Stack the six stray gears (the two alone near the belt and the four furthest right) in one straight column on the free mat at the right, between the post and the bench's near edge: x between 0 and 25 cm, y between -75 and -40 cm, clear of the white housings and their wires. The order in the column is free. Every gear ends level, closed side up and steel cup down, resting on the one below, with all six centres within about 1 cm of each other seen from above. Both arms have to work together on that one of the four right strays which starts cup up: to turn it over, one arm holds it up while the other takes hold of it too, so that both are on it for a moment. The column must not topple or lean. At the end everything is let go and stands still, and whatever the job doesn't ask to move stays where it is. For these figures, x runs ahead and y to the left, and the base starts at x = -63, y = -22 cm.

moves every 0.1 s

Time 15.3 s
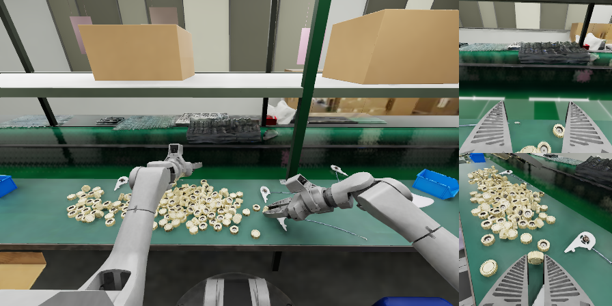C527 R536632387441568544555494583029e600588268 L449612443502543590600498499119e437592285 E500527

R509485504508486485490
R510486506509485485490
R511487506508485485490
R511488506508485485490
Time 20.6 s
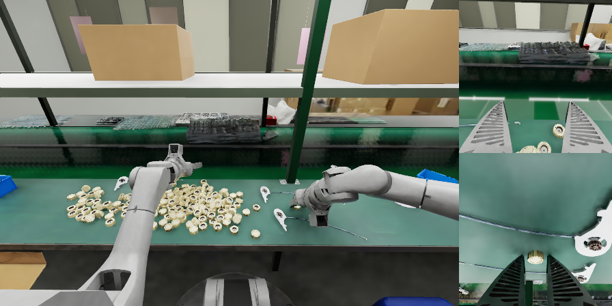C527 R571640401500577563400501500042e621559283 L449612443502543590600498499119e437592285 E500527

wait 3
R500494499
R500486498
R495478496497503503500
R492472497495506505500
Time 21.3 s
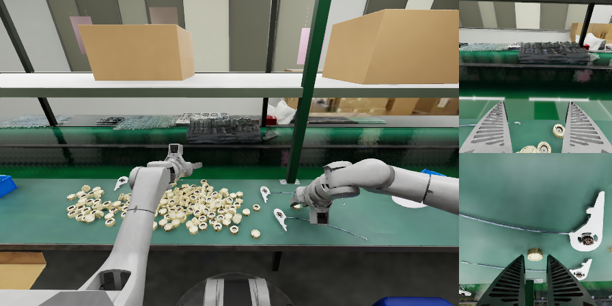C527 R570637400501579561400499502043e621558283 L449612443502543590600498499119e437592285 E500527

R488476499493510509500
R484482499491513512500
R486486500491515512500
R485486501491515512500
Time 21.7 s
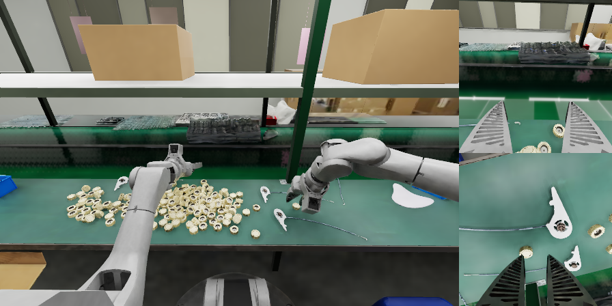C527 R565631397498587549404485523043e618557290 L449612443502543590600498499119e437592285 E500527

R484488500491515513500
R484488501491515513500
R484490500490515513500
R483490500490515513500
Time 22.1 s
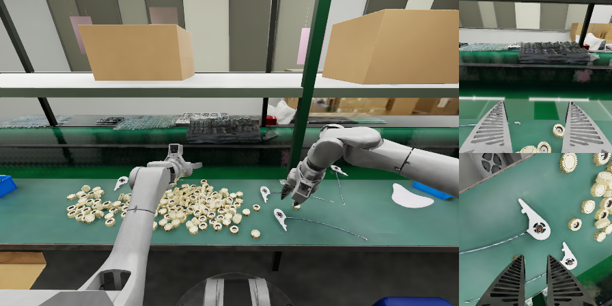C527 R558628396491593537415473546043e614557296 L449612443502543590600498499119e437592285 E500527

R483490500490516513500e495490514
R483491499490516513500e497487513
R486486504491516513500
R485489502491515513500
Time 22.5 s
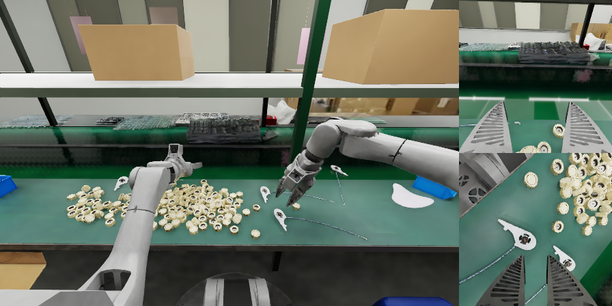C527 R552626394481595527431468565043e612555300 L449612443502543590600498499119e437592285 E500527

R484492499490515513500
R483494498489515513500e498490508
R483496497489515513500e500489507
R486488504491516512500
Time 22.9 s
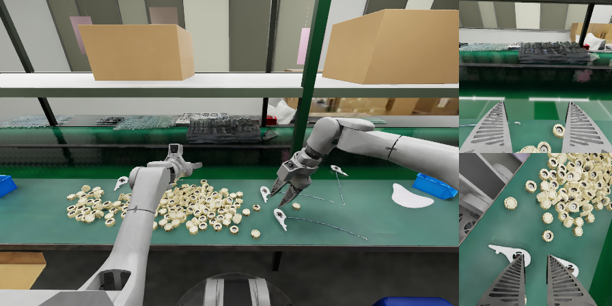C527 R545625393467593516456470584043e610553302 L449612443502543590600498499119e437592285 E500527

R485491502490516512500
R482494499490515513500
R482498496489515513500e501497501
R483499496489515513500e502496500
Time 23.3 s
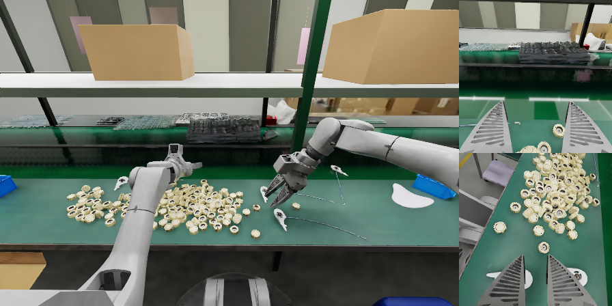C527 R538624391455589511477477595043e609554303 L449612443502543590600498499119e437592285 E500527

R486494502490516512500
R485496501490516513500
R484501498490515513500
R484503497489515513500
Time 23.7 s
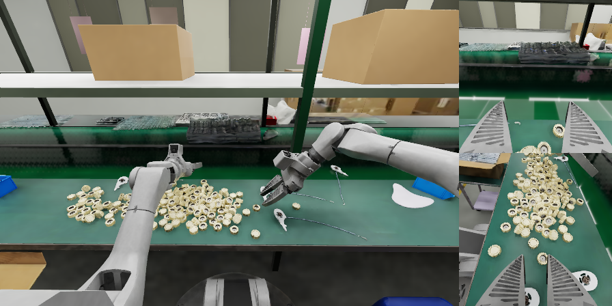C527 R532623392442581510502488599043e609555302 L449612443502543590600498499119e437592285 E500527

R481509498490513511500
R479516499492510509500e495509499
R481517499496505505500e494506501
R488513502
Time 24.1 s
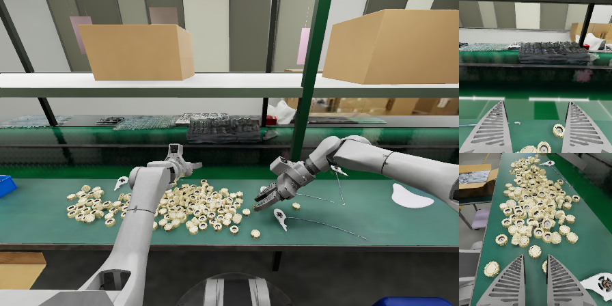C527 R525629392435575511517500599043e607559301 L449612443502543590600498499119e437592285 E500527

R491504502
R495501500
R498499500
R498499500
R498499500
R499499500
hold
R496503500
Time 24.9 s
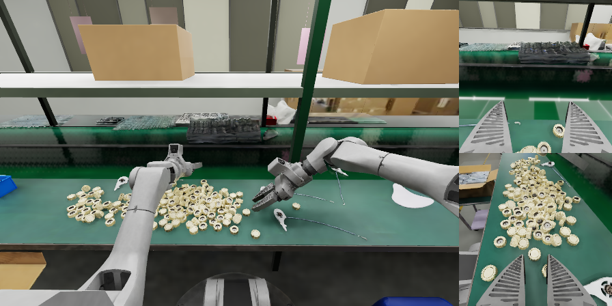C527 R523630392434575511517500599043e606560302 L449612443502543590600498499119e437592285 E500527

R492508500
R486517500
R482523501
R484519500
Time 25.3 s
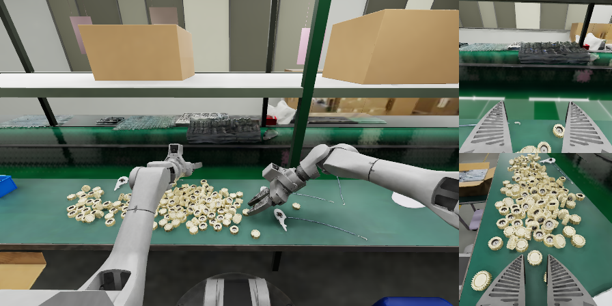C527 R519636392434575511517500599043e603562303 L449612443502543590600498499119e437592285 E500527

R488513500
R494508501
R496505500
R498501500500500500460
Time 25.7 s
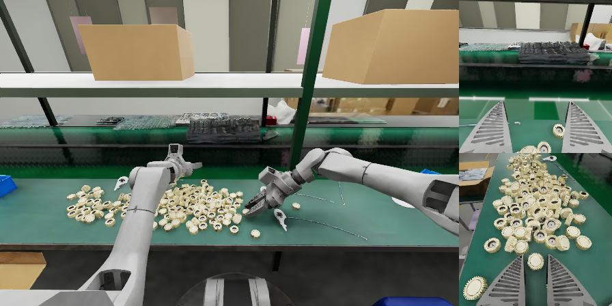C527 R516639393434574511517500599036e600564304 L449612443502543590600498499119e437592285 E500527

R499500500500500500460
R500500500500500500472
R500500500500500500472
R500500500500500500472
R500494500
R500487500
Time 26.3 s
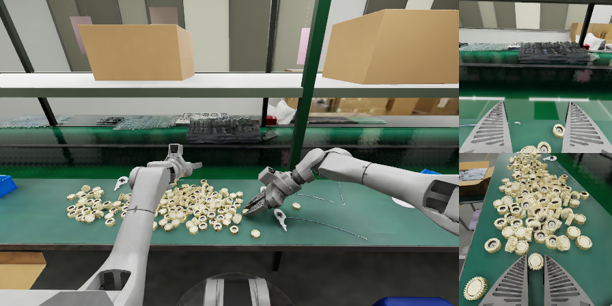C527 R516639392434575511517500599029e601564303 L449612443502543590600498499119e437592285 E500527

R507474503500503500490
R513463507500506500490
R532462513501513500490
R546465516501518500490
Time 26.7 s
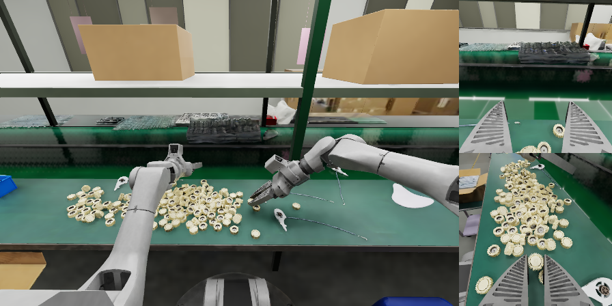C527 R521628395435574517526500597029e607560302 L449612443502543590600498499119e437592285 E500527

R559475515500521499490
R561481514499521499490
R563487514499521500490e520495477
R563490514499520500490e516497478
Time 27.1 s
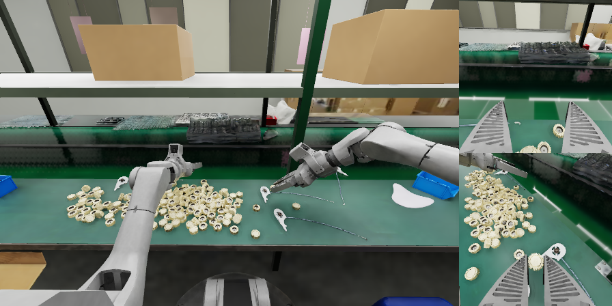C527 R547617404444574538556499583029e617555292 L449612443502543590600498499119e437592285 E500527

R555501507498518500490
R549502507499516499490
R535510502499509499490
R523516497499504500490
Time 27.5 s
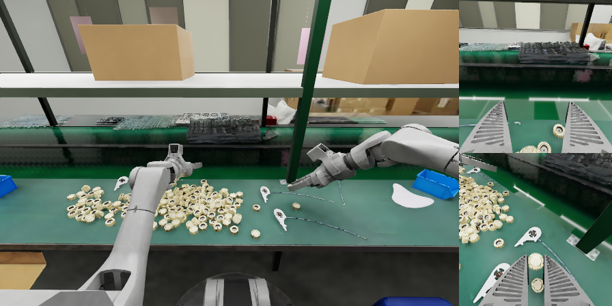C527 R564619406452575546569500572029e621555286 L449612443502543590600498499119e437592285 E500527

R512516496
R507516495
R502509497
R501504499
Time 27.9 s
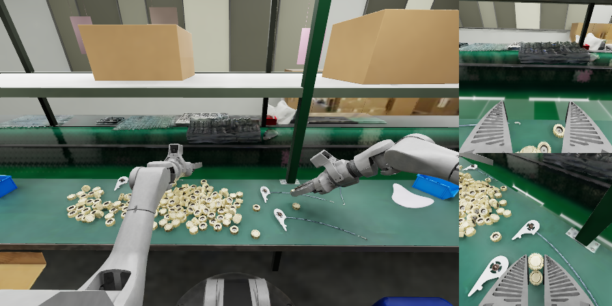C527 R567624405452574547570500571029e622556284 L449612443502543590600498499119e437592285 E500527

hold
hold
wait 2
R501504498
R502509496
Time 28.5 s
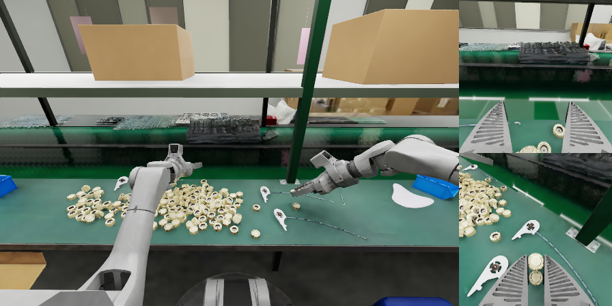C527 R567625405452574547570500571029e622556283 L449612443502543590600498499119e437592285 E500527

R506520493
R509528491
R509525492
R507518495
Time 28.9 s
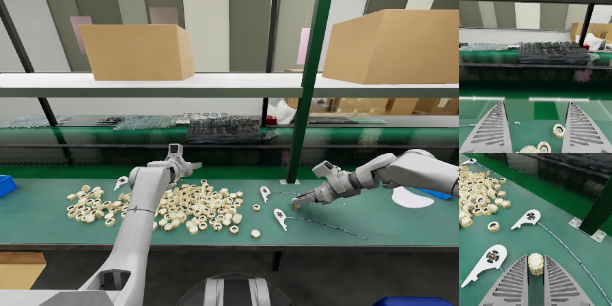C527 R569634402452574547570501571029e622558280 L449612443502543590600498499119e437592285 E500527

R504511498
R502509498
R501504499500500500516e497507498
R501502500500500500516e498506499
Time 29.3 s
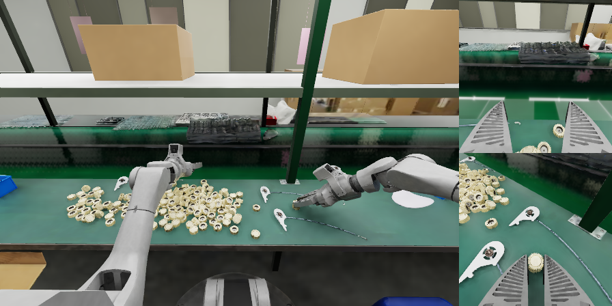C527 R570636402452574547570500571035e622560280 L449612443502543590600498499119e437592285 E500527

R500504498499500500515
R500502498
hold
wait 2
R501494499
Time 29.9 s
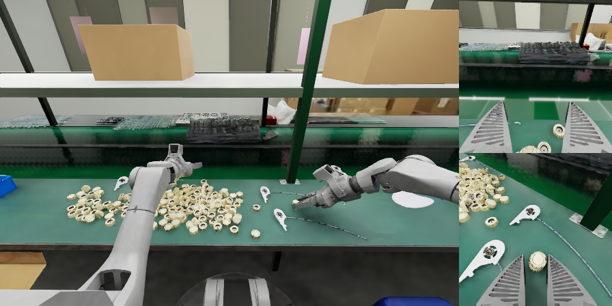C527 R570637401452574546570501571043e622560279 L449612443502543590600498499119e437592285 E500527

R501487499
R498478496500499500500
R494471493501497500500
R484473484500490498500
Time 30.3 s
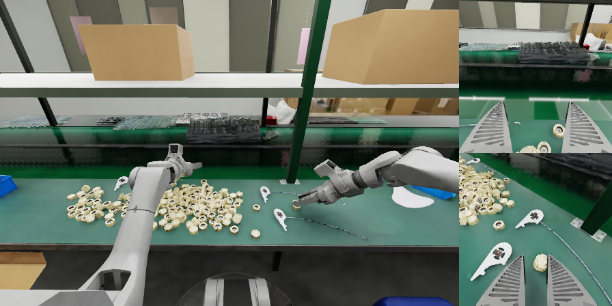C527 R568629398451575544567500574043e624557279 L449612443502543590600498499119e437592285 E500527

R475477476499484497500
R469481472499480497500
R467483471499479497500e496501507
R463485471500479497500e494504509
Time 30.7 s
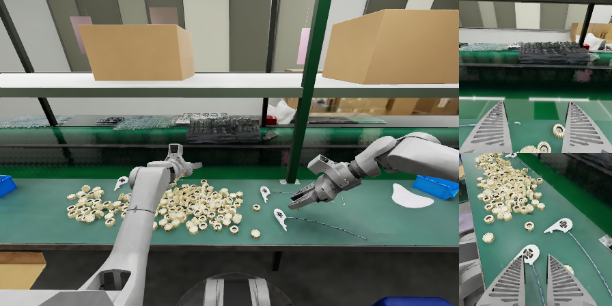C527 R557623386445578528544499590043e624555281 L449612443502543590600498499119e437592285 E500527

R460491468499479497500
R460495467499479497500
R460491471500478497500
R460495473500479497500
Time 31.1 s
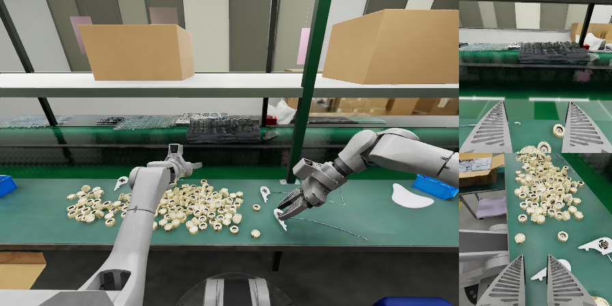C527 R542623372444582509517500599043e621556286 L449613443502543590600498499119e437592285 E500527

R460498476500480498500
R467507483500486499500
R473513491501492500500
R483515497500497500500
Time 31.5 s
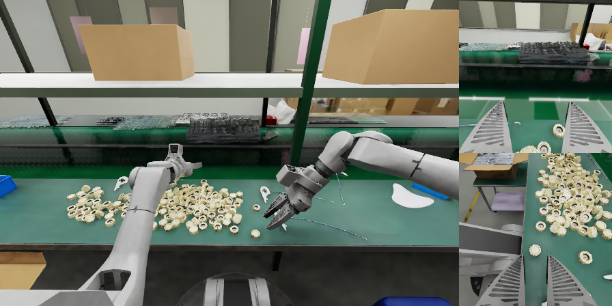C527 R531626366444583500501500600043e616559291 L449612443502543590600498499119e437592285 E500527

R489514500e498498505
R495508501e501495503
R499495506
R500495504
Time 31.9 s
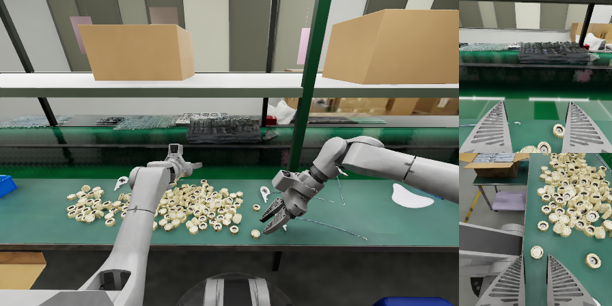C527 R529630365445583499500501600043e616559292 L449612443502543590600498499119e437592285 E500527

R499497503
R499497503
R499497503
R499497502
R499497502
R499497502
R499497502
R499497501
R499498501
R499498501
R499498501
R499498501
R499498501
R500498501
R500498501
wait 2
R497504500
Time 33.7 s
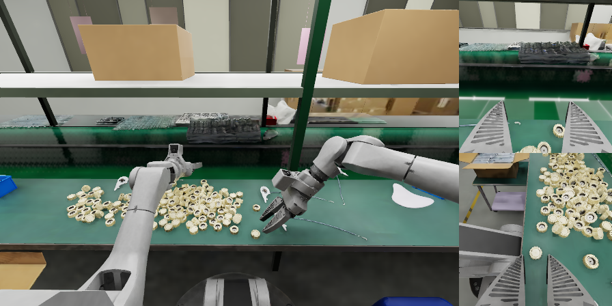C527 R529629366444583499500501600043e616558292 L449612443502543590600498499119e437592285 E500527

R493509500
R488519499
R485528497
R487524497
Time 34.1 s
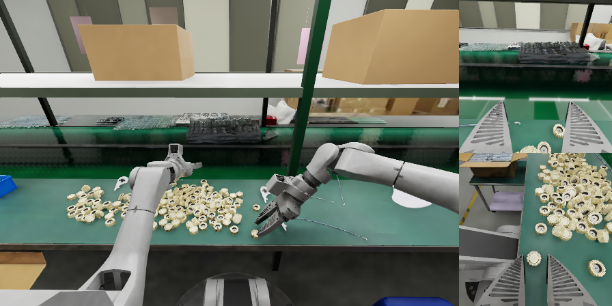C527 R524635367444583500500500600043e613561293 L449612443502543590600498499119e437592285 E500527

R491518497
R496512498e500499501
R499509497e502497500
R501501502501500500460
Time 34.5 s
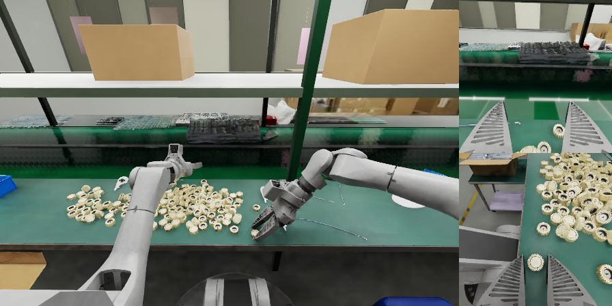C527 R521639366444583499500501600043e612562294 L449612443502543590600498499119e437592285 E500527

R501501500501500500460
R501502499500500500472
R500502497500499500472
R500502497499499500472
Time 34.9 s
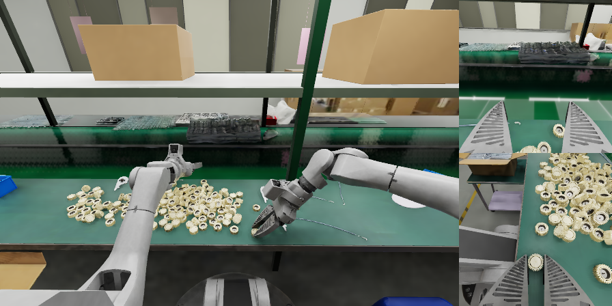C527 R522639367444583500500500600029e612562294 L449612443502543590600498499119e437591285 E500527

R500496497 L497501499499500500489
R500490498 L494501498499501500489
R505478503500503499490 L488502495496503501482
R511469510500507499490 L484502493492505502489
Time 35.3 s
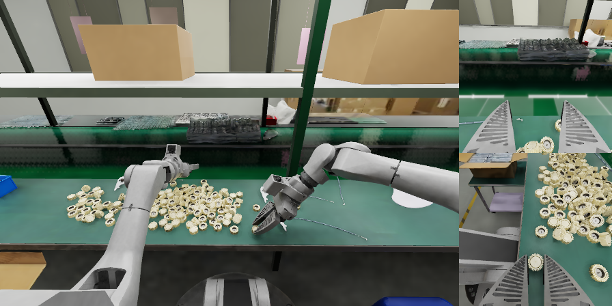C527 R522633367444583501502500600029e613560294 L447614441505548588600498496097e433590286 E500527

R523469522500514499490 L478502493489506503482
R532471532500519499490 L474501493488507503489
R540477537500521499490 L472504492488508503482
R541481539500522499490 L472504492488508504489
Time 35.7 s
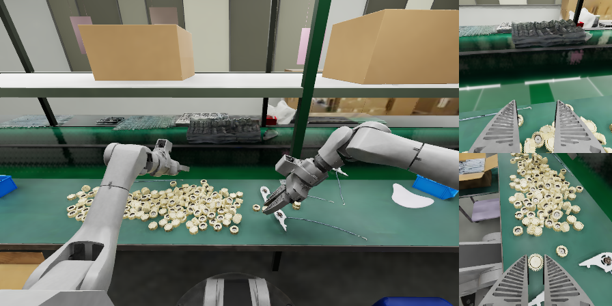C527 R532622378445583513523500597029e616555294 L440616438512560579599500486076e422582293 E500527

R544485540500523499490 L470505492487508504482
R544487540499523499490 L469505493487507504489
R545491539499522500490 L467506495487507504482
R544492539499522500490 L470507495487507503489
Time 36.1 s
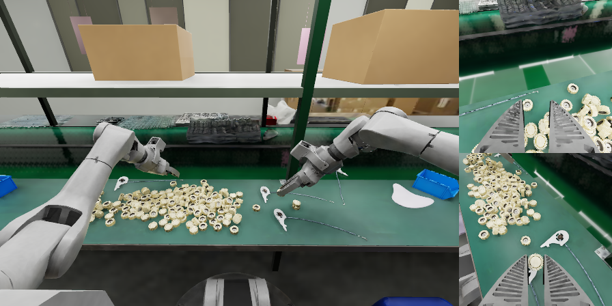C527 R549616395452583530552500585029e617553295 L432621434518575564596500473051e409565301 E500527

R539497533499519499490 L472506501490505503491
R533501526499516500490 L479506506493504503500
R524508515500509500490 L490509509497502501500
R519517504499504500490 L496511512
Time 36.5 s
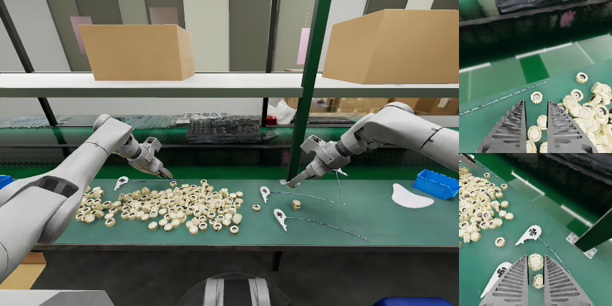C527 R563615407459582540570500572029e615554296 L425627435519582554594500467042e407551309 E500527

R512520497 L502512509
R510520494 L502509506e505494506
R506514494 L500503504e502494504
R503508496 L498499503
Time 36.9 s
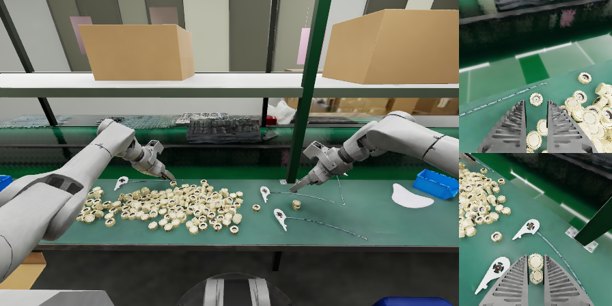C527 R566620406460583539570500571029e616555294 L426630437519582554594500467042e409550310 E500527

R501504498 L498498502
R500503498
R500503498
R500502498
R500502499
R500502499
R500502499
R500502498
R500502498
R500502499
R500502499
R500502499
R502506497 L502505502
R504511496 L503510504499501500500
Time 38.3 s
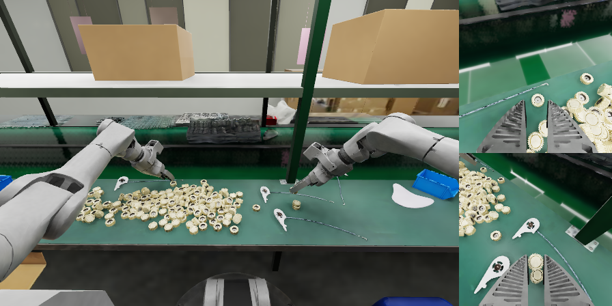C527 R566621406460583539570500571029e616556294 L425631438519582554594500467042e410550311 E500527

R509521493 L506518509
R512528491 L507522513
R511526492 L507518511
R507520493 L506512508
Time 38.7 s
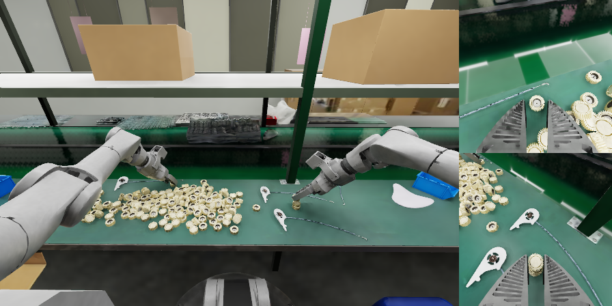C527 R569629404460583539570500571029e617558290 L427639441520582553594499466042e415547316 E500527

R504514495 L503506506
R504511496 L502503504
R503507498499500499516 L501501502500500500460
R502504498499500499516 L501500501500500500460
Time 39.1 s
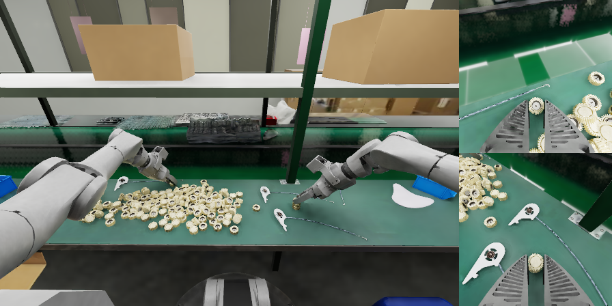C527 R570633403460583539570500571034e618559289 L428640442520582553594499467029e417545317 E500527

R501502499500500500515 L501500500500500501472
R501501499 L501500500500500501472
L501501499500500500472
L500502498
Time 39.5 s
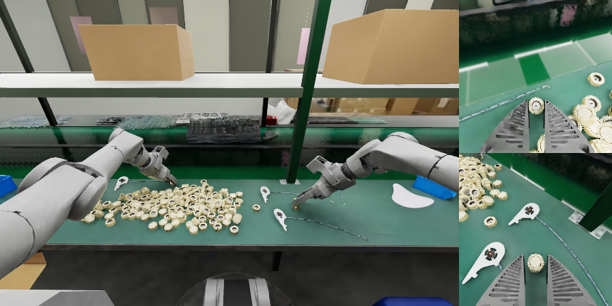C527 R570633403460583539570500571043e618559289 L428640443519582554594500466029e417545317 E500527

L500501499
R501496499 L500494499
R501492499 L501488499
R500484497 L505475496499500497490
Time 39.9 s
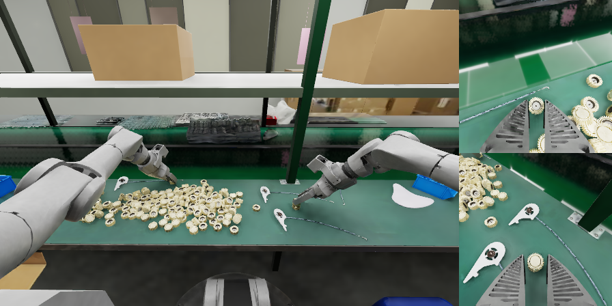C527 R571632402460583539570500571043e618558289 L428638443519582554594500466029e416545317 E500527

R498475496 L508466492498500495490
R492472492503498505500 L515464485495499488490
R486473488506497510500 L522465479493499482490
R485481483506496512500 L524468476493499480490
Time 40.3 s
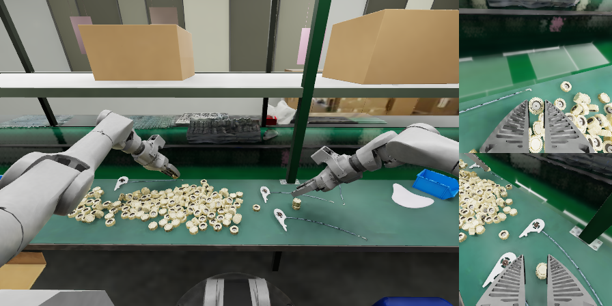C527 R566619400451576543568503573043e623555283 L436624436535581548592479467029e411542315 E500527

R485485481506496513500 L524472475492498480490
R483485481507495514500e511502466 L526474474492498480490
R483486480508495513500e508505468 L527475473492498480490
R479493475506495514500 L528477472492499480490
